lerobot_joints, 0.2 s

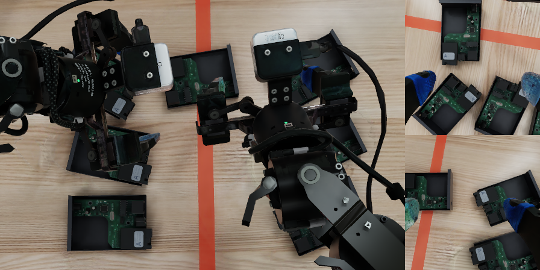R joints 9 21 -44 89 26 -33 -35, 324 -69 90, 69 10 -72, 15 -99 1, 89. L joints -42 -37 68 75 -33 -40 29, 304 65 90, 14 -51 -85, -98 -17 -6, 91. Camera 152 -7 705, 17 1 -99, -1 -100 -1
{"right_j1.pos": 9.0, "right_j2.pos": 20.6, "right_j3.pos": -44.3, "right_j4.pos": 89.5, "right_j5.pos": 25.9, "right_j6.pos": -32.8, "right_j7.pos": -34.8, "right_grip.pos": 97, "left_j1.pos": -41.8, "left_j2.pos": -37.3, "left_j3.pos": 68.1, "left_j4.pos": 74.6, "left_j5.pos": -32.8, "left_j6.pos": -39.6, "left_j7.pos": 29.1, "left_grip.pos": 99}

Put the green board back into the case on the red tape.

{"right_j1.pos": 6.2, "right_j2.pos": 23.4, "right_j3.pos": -43.0, "right_j4.pos": 94.9, "right_j5.pos": 25.1, "right_j6.pos": -33.3, "right_j7.pos": -35.8, "right_grip.pos": 99, "left_j1.pos": -43.1, "left_j2.pos": -40.6, "left_j3.pos": 71.1, "left_j4.pos": 79.4, "left_j5.pos": -35.9, "left_j6.pos": -37.1, "left_j7.pos": 29.9, "left_grip.pos": 100}
